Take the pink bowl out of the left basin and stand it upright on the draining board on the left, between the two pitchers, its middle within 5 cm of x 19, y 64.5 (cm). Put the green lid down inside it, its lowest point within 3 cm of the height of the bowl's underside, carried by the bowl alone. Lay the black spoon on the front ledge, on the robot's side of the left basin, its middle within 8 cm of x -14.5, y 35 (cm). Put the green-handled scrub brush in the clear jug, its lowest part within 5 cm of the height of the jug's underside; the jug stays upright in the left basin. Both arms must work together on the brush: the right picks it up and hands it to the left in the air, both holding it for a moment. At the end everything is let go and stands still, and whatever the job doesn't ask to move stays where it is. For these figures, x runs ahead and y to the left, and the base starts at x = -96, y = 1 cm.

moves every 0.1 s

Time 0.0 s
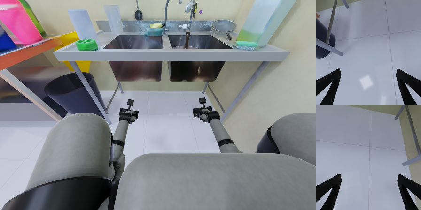C546 R586657385511565576598481502089e577605266 L443660380483567572597524501089e457605265

R500484500500501502500 L501485500500498498500 B500500498
R498467501500502503500 L503467501500496496500
R499447502502503505500 L505449502501494494500
R501441501501503505500 L501443500501492494500
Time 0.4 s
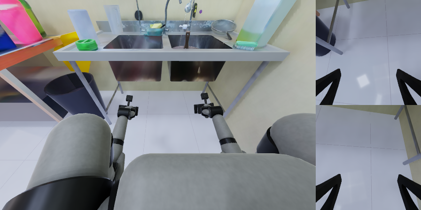C546 R585644384510566575599486499089e577605266 L444647380483568571598519505089e457605264

R501437501501504505500 L503439501501492493500e519503509
R499439501501504505500e493497512 L507441501501492493500e524501515
R498434503502502505500 L508440501501493492500
R497434503501500505500 L506438502501494493500
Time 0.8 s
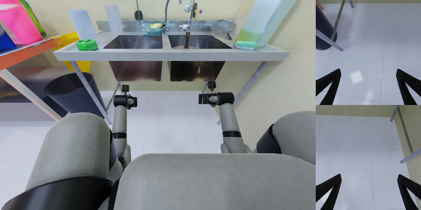C546 R587620383511567574599491493089e577603271 L445626379482570569598510515089e463605269

R497434503499497504500 L503434503502495495500
R495433503498494504500 L505434503503496495500
R495432503497490502500 L504435502503498496500
R499431502496488500500 L503435501503499496500
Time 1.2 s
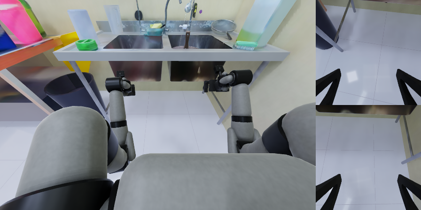C546 R585596384500571571600497503089e583592281 L447603379484570570598503520089e465600278

R499436501494484498500 L502434501503500497500
R506440498491482495500e558412507 L499436501505502499500e488461507
R513455498495490494500e535429497 L498456498499501500500e495460501
R504460499496489496500 L499453498500502501500e492457500
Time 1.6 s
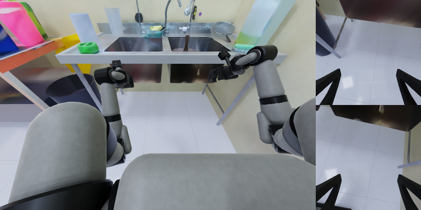C545 R586579386492576564597492521089e600569287 L446586383488565575599499516089e460593284

R495482497495491499500e517445491 L500465497496501500500e497459499
R503472497493489498500 L499455497499503501500e492456499
R505471501497493498500 L499465497496501500500e497458499
R504462499496489497500 L496454498499502501500e492456500
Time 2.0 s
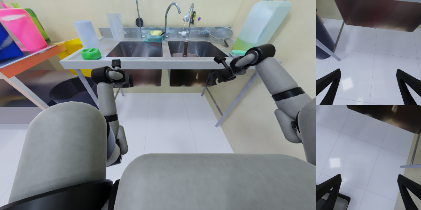C546 R584582383484581556593494536089e608557283 L447584382492564576599498512089e457591282

R501473500497493498500 L500465497497501500500e498459499
R505466498495490497500e511424496 L498454497498501501500e492456500
R505455501494486496500e509410499 L499444498501504501500e486452501
R507460500496490497500 L499455497498502501500e491455499
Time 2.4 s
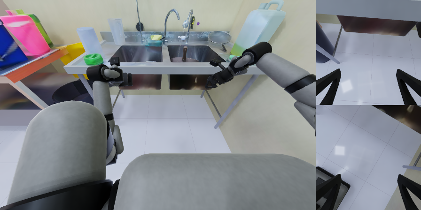C546 R583588382478587545586496551089e611546283 L446583382496563578600498507089e452594282

R509451505499490496500 L498449497498502502500e490453500
R502456500494485496500 L500443497501506502500e482449500
R500471496494489498500 L501456496497503502500e489455498
R502455504498489498500 L498451496500503503500e487452499
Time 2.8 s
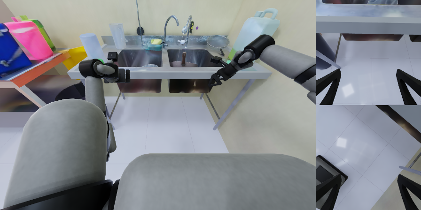C546 R585585380475590536577496563089e610534281 L447577380501561579600499500089e446589281

R500472501498492498500 L501465495496501501500e496458497
R504466495495489497500 L507462492495506503500e485453495
R506456493493485496500 L510458489496511504500e475446494
R506467493494489497500 L506467491495506504500e485453494
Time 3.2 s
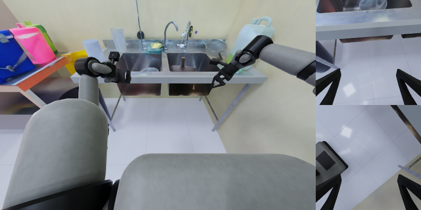C545 R588585380474594524565499576089e611529284 L451575379508563577599500489089e441586281

R513467493499495498500 L505476491494504504500e492457493
R518475482497495498500 L511483489493507504500e487463494
R526479473494495497500 L513486487493510505500e480465495
R519485480495496497500 L507488491495506504500
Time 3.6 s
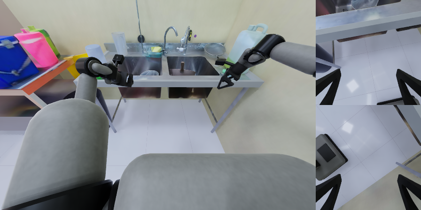C546 R594586375475595520561499579089e612527279 L453581376514569571598503479089e434584279

R517489481497498498500 L507492491496506504500
R519491477498499498500 L511494489495509504500
R528492471497500498500 L514495487494511505500
R521497477497500499500 L510495492496508504500
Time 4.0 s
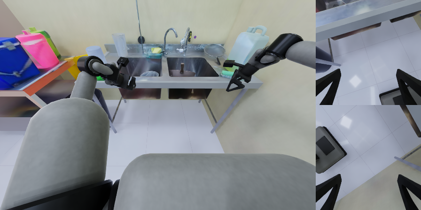C545 R603582368479596518560498580089e616520273 L458580372518574565595505468089e430576277

R518497477497500499500 L509494492497508503500
R518497474 L511496490496510503500
R524497469497501499500 L515496488495512504500
R522498477497502499500 L511494492497508503500
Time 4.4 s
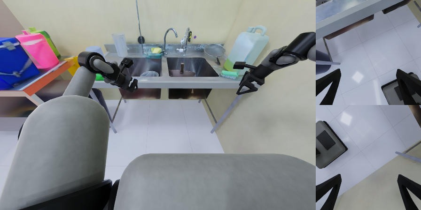C545 R612580359481597517561498580089e618515265 L462580368521579558590507457089e425569277

R519498477498501499500 L511494492497508503500
R519497475498499499500 L514496489495510503500
R526497469497501498500 L515495487495512504500
R520497478497501499500 L509492493498508503500e484463499
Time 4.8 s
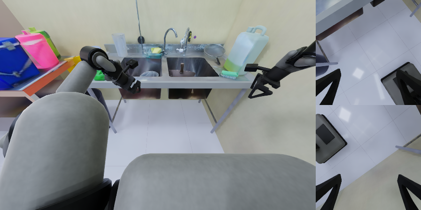C545 R621579351485598515561497579089e619510257 L467581364527583549583506445089e421561278

R517497477497501500500 L509493493498508503500e485460499
R518497474497500500500 L509494491496509504500
R526496469497501499500 L510493490495510505500
R519496477 L508493495497507503500e495467501
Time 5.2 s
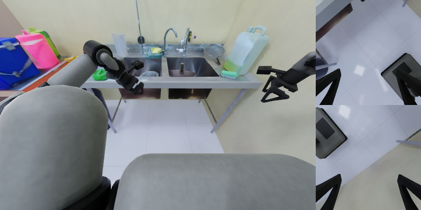C545 R629577342487598514562497578089e618506251 L472580360529587540575505435089e418549278

R517497477497501500500 L508493494497507503500e496465500
R519497474497500500500 L507493492497508504500
R525496469497501499500 L513492490496511504500
R519496477497501499500 L509493494498508503500
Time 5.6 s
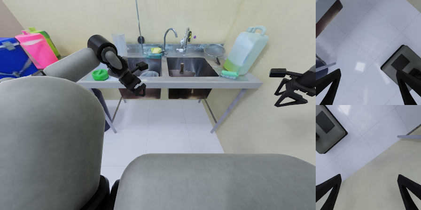C545 R637576334489599512562498578089e617502245 L476580356530590531567504426089e417539278

R519497477497502499500 L510494493497508502500e503472501
R520497475 L511495492496509503500e504469501
R523497472497501499500 L510492492497508503500
R522496475497502499500 L508489497499507503500
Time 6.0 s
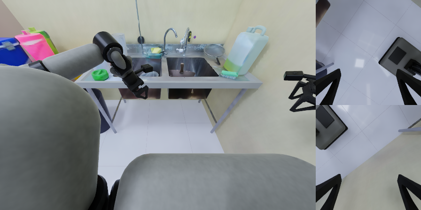C545 R645574326491599511563498578089e615499241 L479580353529593523559502419089e419531279

R510498486 L507494498499505502500
R508500487 L506497497498504501500e505483500
R508500487 L506496497499504501500e505481500
R511500485498501500500 L506492497500504501500
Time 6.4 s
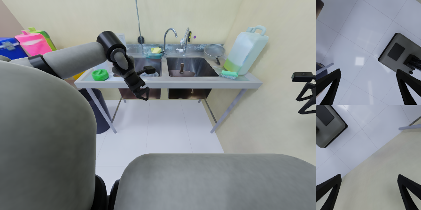C545 R648574322491599510563498578089e614498239 L481581351529594518554500416089e420526279

R509499487 L507492498500503501500
R506500490 L506494499499503501500
R505500490497500500500 L505496498499503501500e505488501
R505500489 L505497498499503501500e505488500
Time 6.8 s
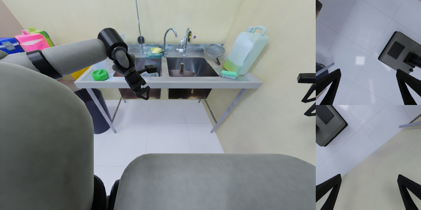C545 R651573320492599509563498577089e614497238 L482581350528595516552500414089e421523279

R506500490 L504494499
R506500490 L505494499500503500500
R504501492 L505496499
R502501494 L504495501
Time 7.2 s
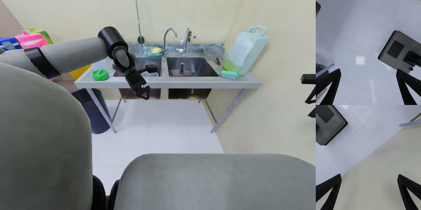C545 R652573319492599509564498577089e613497238 L483579350528595516550499413089e421522279

R501501496 L504497500
R500501496 L504497499
R500500496 L504497500
R500500496 L503497500
R500500496 L503497499
R500500496 L503497500
R500500496 L503497500
R500500497 L503497500
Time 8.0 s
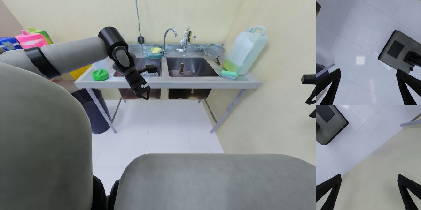C545 R652573318492599508563499577089e613497238 L483579350529595516550499413089e421522279

R500501498 L503497500
L503497499
L502497500
L502498500
L502498499
